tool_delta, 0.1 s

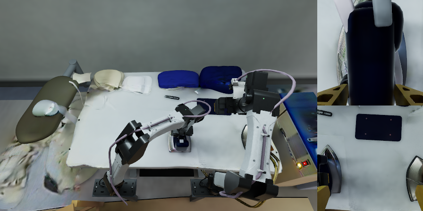R 292 620 384, 0 88 47, 100 0 0, 94. L 97 842 370, -1 98 18, 100 1 0, 48. Camera 926, -2 84 54, 100 2 0

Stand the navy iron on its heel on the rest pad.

R500500500 L500501490499499500523
